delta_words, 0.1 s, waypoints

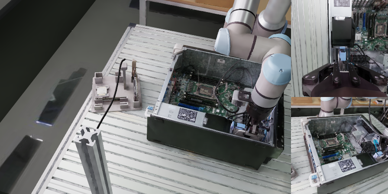R 361 831 554, 0 100 0, 30 0 95, 25. Camera 998, 1 76 65, 100 -1 0

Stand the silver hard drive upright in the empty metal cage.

R down 7 tipaway 0 close 25
